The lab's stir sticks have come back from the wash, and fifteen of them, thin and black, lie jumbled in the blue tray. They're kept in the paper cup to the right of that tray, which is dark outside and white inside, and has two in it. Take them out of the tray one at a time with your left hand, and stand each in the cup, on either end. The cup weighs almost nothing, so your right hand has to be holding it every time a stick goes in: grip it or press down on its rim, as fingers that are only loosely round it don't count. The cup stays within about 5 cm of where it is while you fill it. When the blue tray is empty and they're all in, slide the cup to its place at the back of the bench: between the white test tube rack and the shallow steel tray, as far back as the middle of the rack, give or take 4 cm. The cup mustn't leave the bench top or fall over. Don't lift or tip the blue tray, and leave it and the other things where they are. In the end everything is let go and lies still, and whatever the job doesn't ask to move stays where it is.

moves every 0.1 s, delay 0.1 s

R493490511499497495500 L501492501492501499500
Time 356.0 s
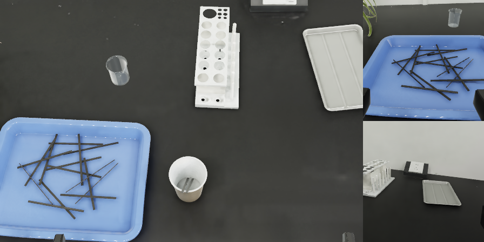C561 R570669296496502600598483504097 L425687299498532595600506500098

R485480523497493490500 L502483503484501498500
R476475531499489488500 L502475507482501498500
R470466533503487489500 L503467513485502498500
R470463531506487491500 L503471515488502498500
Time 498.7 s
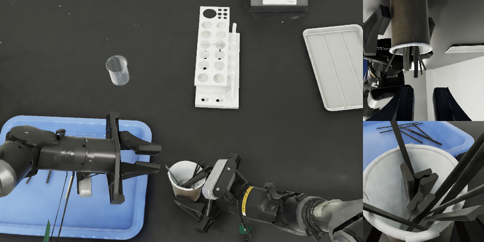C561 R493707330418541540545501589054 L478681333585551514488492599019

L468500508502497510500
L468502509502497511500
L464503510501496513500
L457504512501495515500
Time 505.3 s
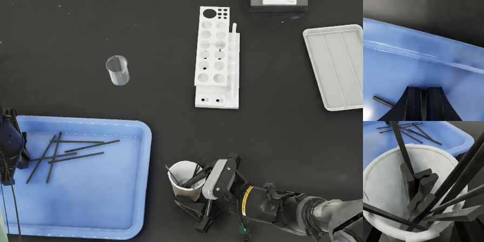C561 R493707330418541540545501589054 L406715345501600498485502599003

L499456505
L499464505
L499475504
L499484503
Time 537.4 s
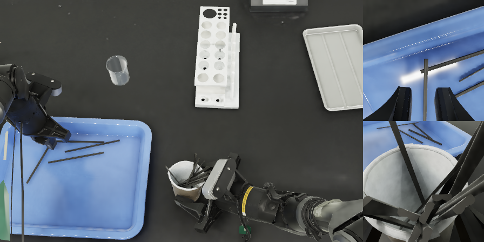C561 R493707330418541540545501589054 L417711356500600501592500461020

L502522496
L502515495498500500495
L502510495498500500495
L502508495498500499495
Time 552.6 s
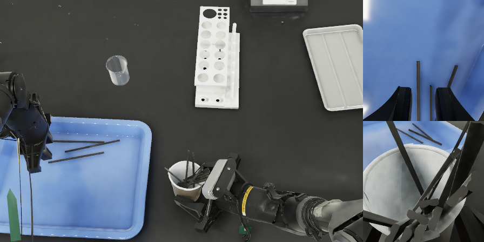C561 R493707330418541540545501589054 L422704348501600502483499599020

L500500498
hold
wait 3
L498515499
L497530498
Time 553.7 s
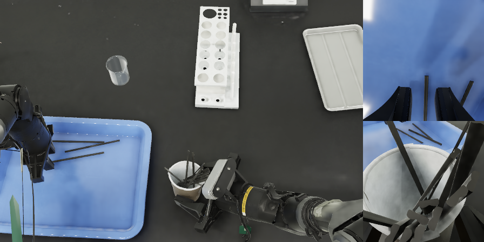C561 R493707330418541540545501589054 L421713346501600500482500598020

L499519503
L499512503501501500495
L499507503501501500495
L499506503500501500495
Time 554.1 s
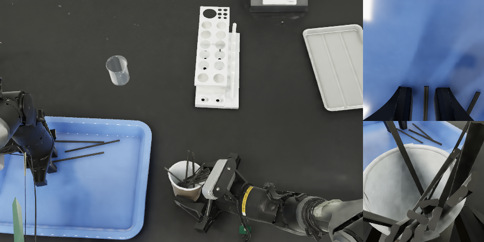C561 R493707330418541540545501589054 L421716346501600500482500598016

L499506503500501500495
L499506503501501500495
L499505503501501500495
L499505503501501500495
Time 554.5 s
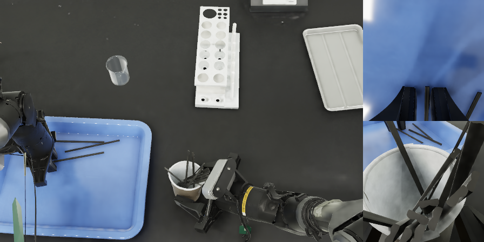C561 R493707330418541540545501589054 L421716346501600499482501598010

L499505502500500500495
L499505502500500500495
L499505502
L499505502
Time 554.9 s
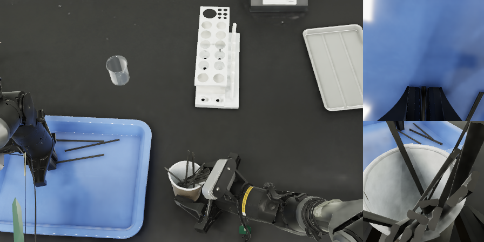C561 R493707330418541540545501589054 L421716346501600500483501599003

L499505502
L500499502500500500509
L500494502
L499486502
L500478502
L500468501
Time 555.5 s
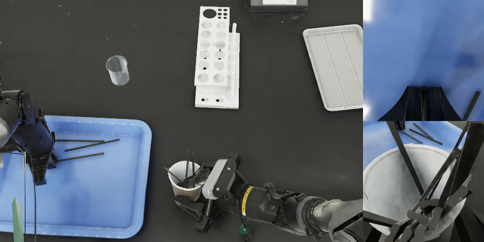C561 R493707330418541540545501589054 L421716346501600500483500598003

L501461500
L501467499
L501477499
L500485498
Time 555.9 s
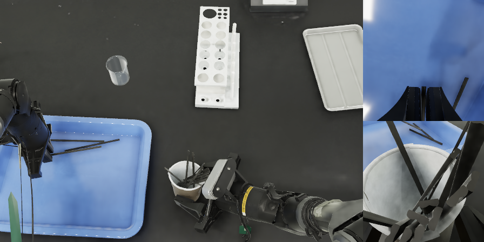C561 R493707330418541540545501589054 L421709347501600499483501598003

L500488499
L501488499
L501488500
L501490500
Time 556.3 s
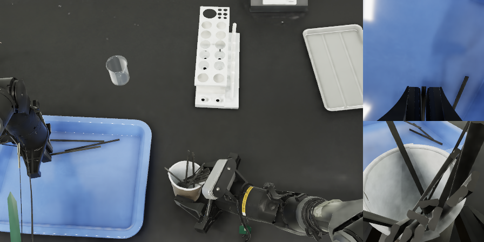C561 R493707330418541540545501589054 L421707347501600499483501598003

L500493500
L500497500
hold
hold
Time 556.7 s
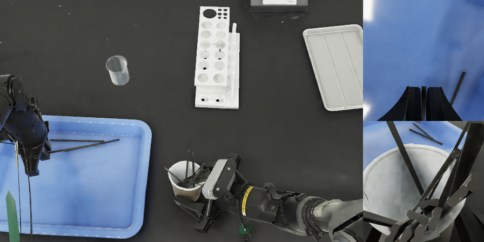C561 R493707330418541540545501589054 L421705347501600500483500598003

hold
L505496504505506502500
L509491508509513504500
L514487512513518505500
L517487513514520505500
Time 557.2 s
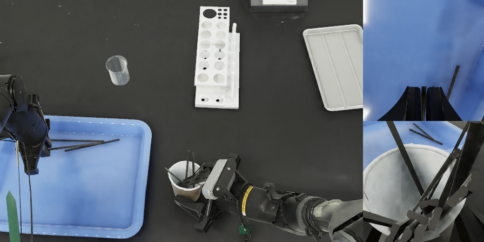C561 R493707330418541540545501589054 L422702348499600507492493599003

L518487513514521506500
L518487514515521506500
L519486514515521506500
L520485515516521506500
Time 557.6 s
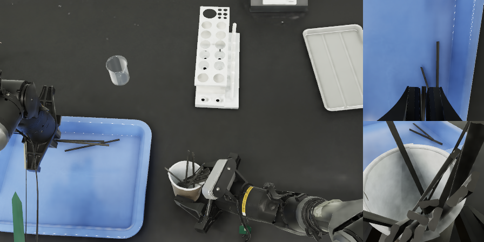C561 R493707330418541540545501589054 L428697351497598521514479597003

L522483516516521506500
L523482516516521507500
L525481516517521507500
L525480516517521507500
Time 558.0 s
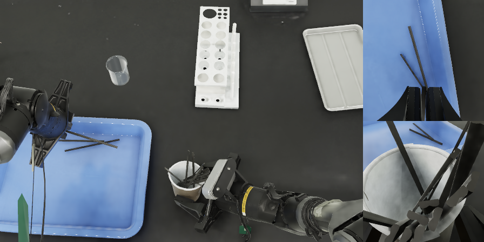C561 R493707330418541540545501589054 L434692353497594534534469589003

L526479516518521506500
L527478515518521506500
L529477515519522507500
L530476514519522507500
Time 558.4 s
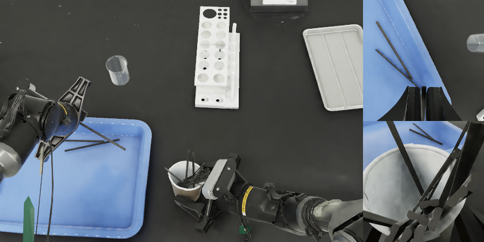C561 R493707330418541540545501589054 L441686355500588547553460574003

L532474514520522507500
L533473513520522506500
L534472512521521506500
L534471511521521506500
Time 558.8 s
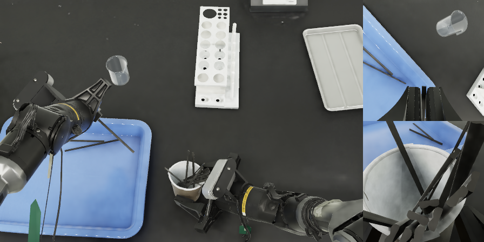C561 R493707330418541540545501589054 L449680356506580560571454554003

L536470509521521506500
L537469508521522506500
L538469506522522506500
L539468505523522505500
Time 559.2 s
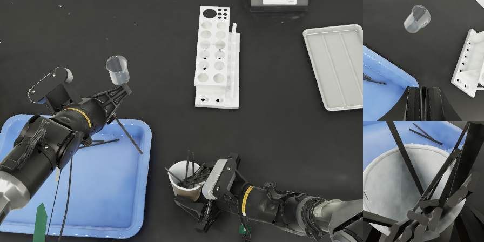C561 R493707330418541540545501589054 L459672356516570570584453527003

L540467503523522505500
L540466502523522505500
L541466500523522505500
L542467498524522504500
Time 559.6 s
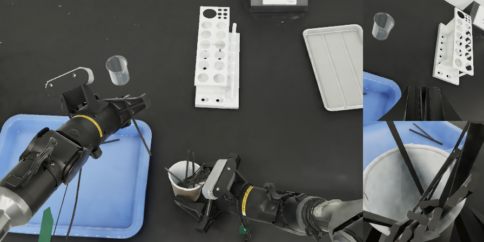C561 R493707330418541540545501589054 L468666354525561575590457504003

L544468495524522504500
L545469493524522503500
L546471491524522503500
L546473490523522503500
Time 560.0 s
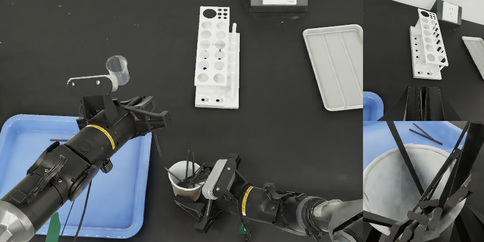C561 R493707330418541540545501589054 L479661350540549578591466475003

L547476487523522503500
L548478485523523503500
L548483483522523503500
L547488482521523503500
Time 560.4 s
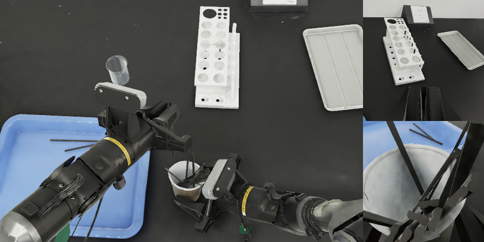C561 R493707330418541540545501589054 L489659345551541576586478454003

L541499482520523505500
L537509482520522506500
L526521485515517503500
L518527488511512499500
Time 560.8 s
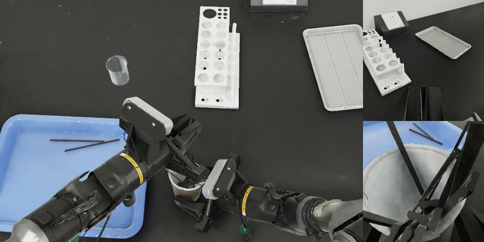C561 R493707330418541540545501589054 L498664338563536569574499433003

L511524492508507495500
L508519495507505493500
L507512497506503492500
L507507499506502492500
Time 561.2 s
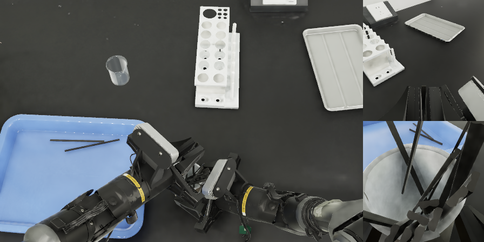C561 R493707330418541540545501589054 L498675335566537566570502429003

L506503500506501492500
L507498502506501491500
L507495502506501491500
L507494502506501492500
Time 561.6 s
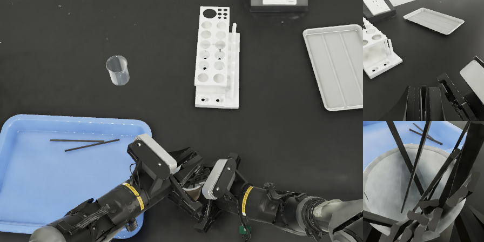C561 R493707330418541540545501589054 L498681334567536565570502428003

L506494502506501492500
L506494502506501492500
L506495502505501492500
L505494503505500492500
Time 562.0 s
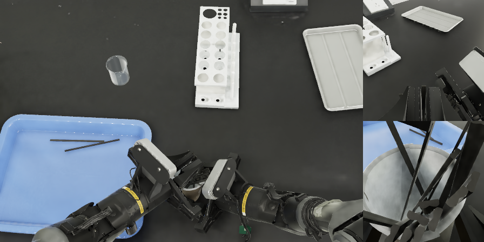C561 R493707330418541540545501589054 L497684333567536565569502428003

L505491503506500492500
L506488504506500492500
L506486505506500492500
L507486505506500492500
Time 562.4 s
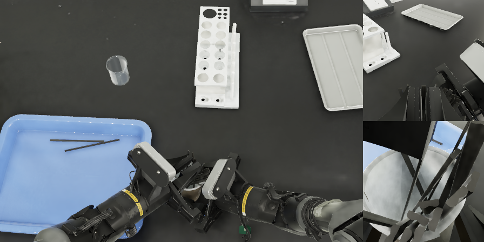C561 R493707330418541540545501589054 L497685333567536565569501428003

L507486505506500492500
L507486504506500492500
L506486503505501493500
L505487502505501494500
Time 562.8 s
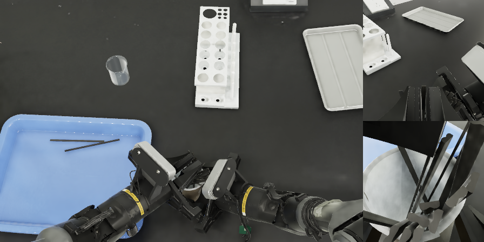C561 R493707330418541540545501589054 L498685333568533566570501428003

L504489501504501495500
L503492501503501497500
L502496500
L500498500
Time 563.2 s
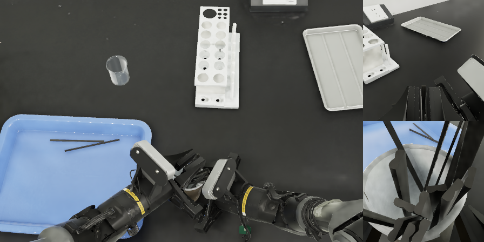C561 R493707330418541540545501589054 L499682334569529566569500428003

hold
hold
hold
L500500500500500500514
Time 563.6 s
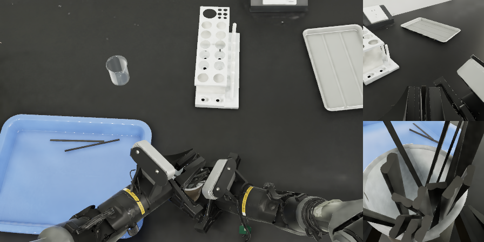C561 R493707330418541540545501589054 L499682334569529566569500428003

L500500500500500500509
hold
hold
hold
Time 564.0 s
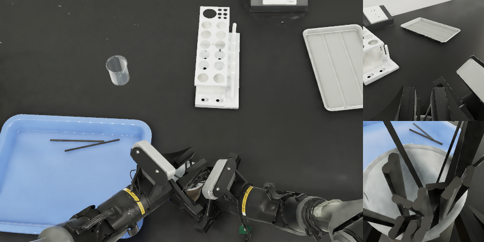C561 R493707330418541540545501589054 L499682334569528566569500427013

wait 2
L496496498497498498500
L493493496495496496500
L484491496490492495500
L476491497486489494500
L470494501483486493500
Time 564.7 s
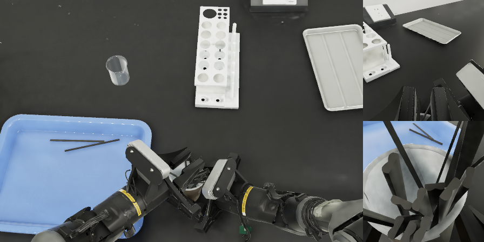C561 R493707330418541540545501589054 L496679332567530568572492431012

L468497504482484492500
L467501507481482493508
L468503508481482493508
L469503509481482493500
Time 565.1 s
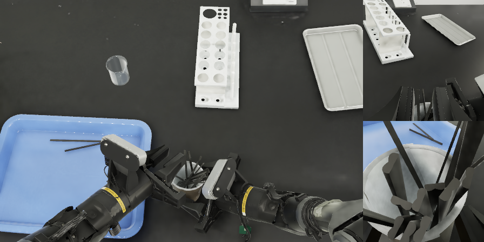C561 R493707330418541540545501589054 L487678334558538572581477446017

L470501510482482492500
L472501511483482492500
L472502511483481492500
L473503510484481492500
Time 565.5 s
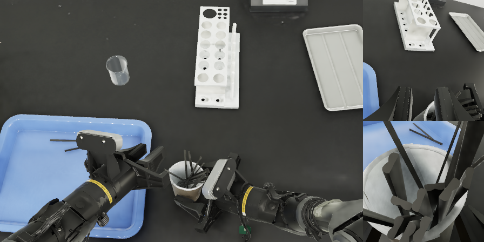C561 R493707330418541540545501589054 L477679337546549574588461472020

L473504510484482491500
L474505509484482492500
L475505509483482493500
L475506508483481493500
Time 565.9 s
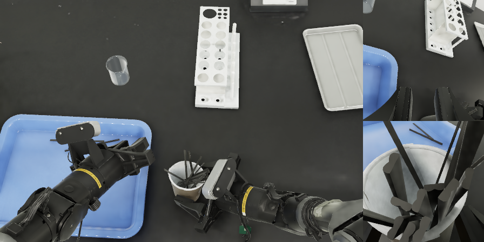C561 R493707330418541540545501589054 L469680340536556574587451495020

L475509507483481494500
L474512507483481495500
L474514507482482495500
L475515506482481495500
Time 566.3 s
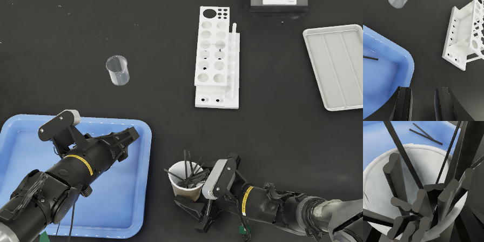C561 R493707330418541540545501589054 L462680343526565571581444521020

L476515505482481494500
L476516504481480494500
L475516504481481495500
L476517503481481495500
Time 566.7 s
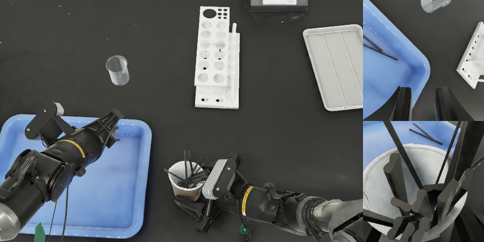C561 R493707330418541540545501589054 L454683347516575564567444549020

L476517502481481495500
L476518500481480495500
L476518499481480495500
L477518498481480495500
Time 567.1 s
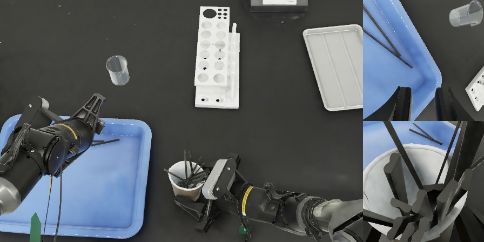C561 R493707330418541540545501589054 L448686350509584554551449570020

L477518498481480495500
L477518497481480495500
L478518496480479495500
L478519494480479496500
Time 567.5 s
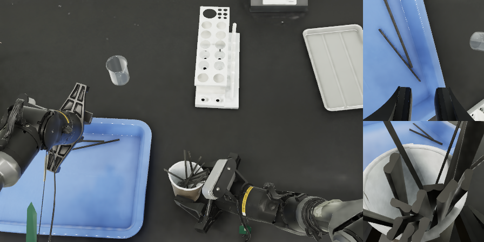C561 R493707330418541540545501589054 L442690353505589544533457584020

L479519493479479496500
L479519491479479496500
L480518490479480495500
L482518489479481496500
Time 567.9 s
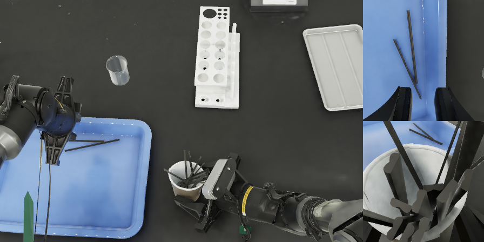C561 R493707330418541540545501589054 L436695356501595531511469594020

L485516487480483497500
L488514485482486497500
L492509483486491498500
L494508482486493499500
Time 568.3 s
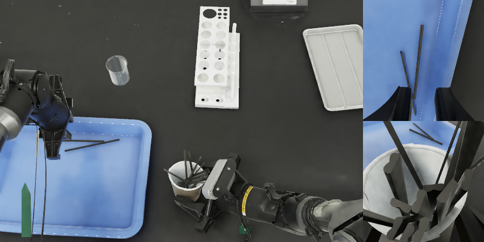C561 R493707330418541540545501589054 L432699358500598520494480598020

L496507482486493499500
L496508481485492499500
L496509480484492498500
L495508480484492498500
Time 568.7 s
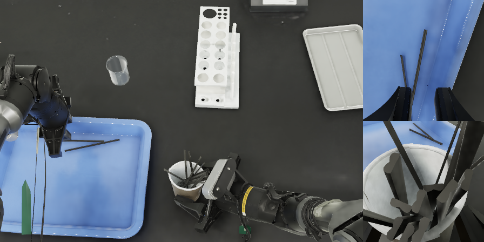C561 R493707330418541540545501589054 L431702359500599514486486598020

L496505480486494499500
L498502479488496499500
L499499479490498500500
L499498479490498500500
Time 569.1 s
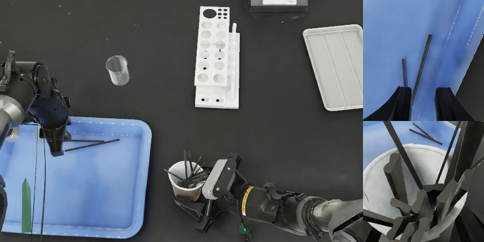C561 R493707330418541540545501589054 L430704359501599511481490598020

L499498479490499500500
L499498479490499500500
L499499480491499500500
L499499484493499500500
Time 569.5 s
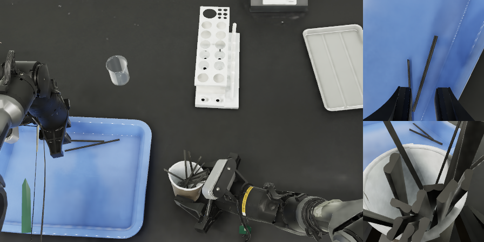C561 R493707330418541540545501589054 L430704357501600507480493598020

L499498488495500500500
L499498492497500500500
L500498495
L500499498
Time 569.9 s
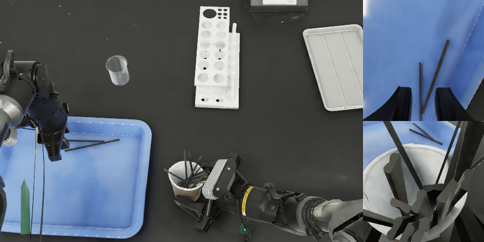C561 R493707330418541540545501589054 L430704354501600503480498598020

hold
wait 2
L499516498498500500500
L497531498
L497531499498501500500
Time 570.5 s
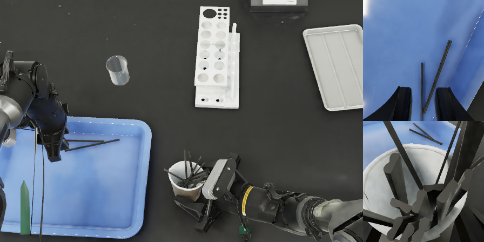C561 R493707330418541540545501589054 L429706353501600501479499598020

L498532500
L499529501
L500525502
L500520501
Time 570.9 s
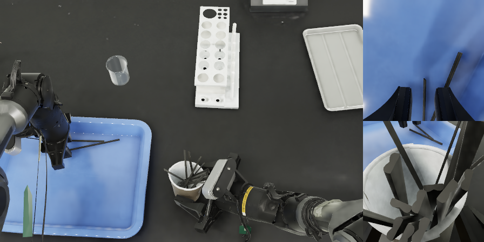C561 R493707330418541540545501589054 L429714353500600500479500598020

L500513501500501500495
L500509501500501500495
L500507501500501500495
L500507500499501500495
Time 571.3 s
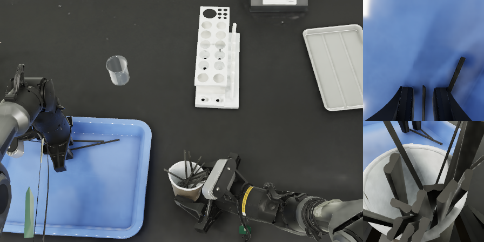C561 R493707330418541540545501589054 L429716353500600501479499598015

L500507500499501500495
L500507500499501500495
L500506500499501500495
L500506499499500500495
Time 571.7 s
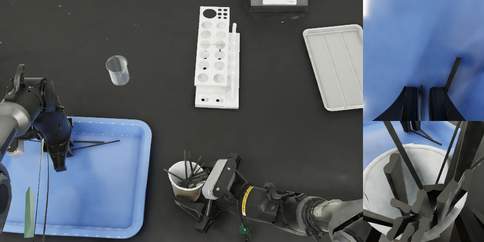C561 R493707330418541540545501589054 L429716354500600502480498598004

L500505498
L500505497
L500505497
L500504497
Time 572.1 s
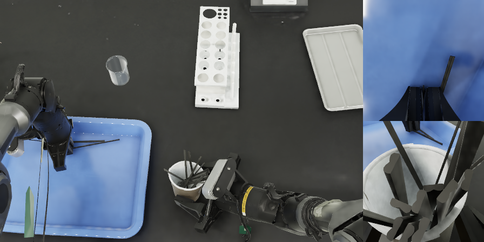C561 R493707330418541540545501589054 L429716354500600502480498598001

L500499498
L500493498
L500485497
L500477497500500500500
L500468499
L500458503504500500500
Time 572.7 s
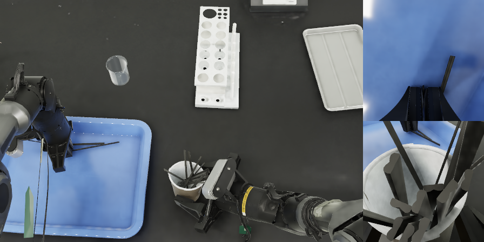C561 R493707330418541540545501589054 L429715352500600498480502598001

L500461506506500500500
L500470507506500500500
L500478506505500500500
L500481506505500500500
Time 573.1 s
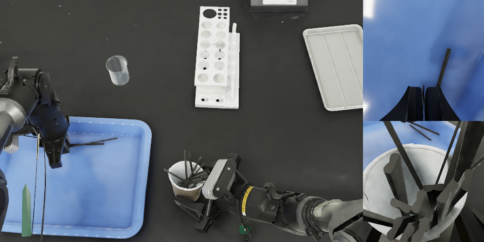C561 R493707330418541540545501589054 L429710352500600498480502598001

L500482506505499500500
L500482506505499500500
L500485505504500500500
L500490503
